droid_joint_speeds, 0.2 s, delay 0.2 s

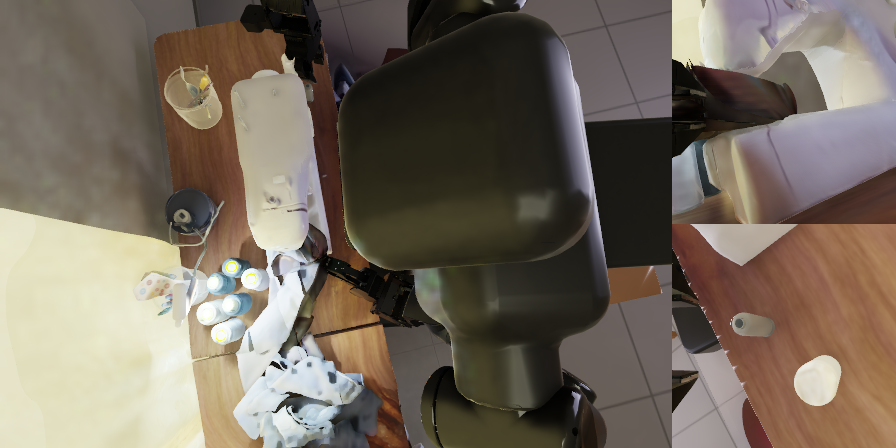R joints 79 -86 -43 -103 -143 52 -48, 197 -446 127, -20 9 -98, -39 -92 0, 49. L joints 45 18 -31 -96 -106 20 43, 186 44 105, 86 -50 8, 19 18 -96, 17. Camera 169 74 942, -1 -15 -99, -100 5 0

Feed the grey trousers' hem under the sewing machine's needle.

[0.00, 0.00, 0.00, 0.00, 0.00, 0.00, 0.00, 0.54, -0.02, -0.03, -0.02, 0.03, -0.02, 0.01, 0.00, 0.47]
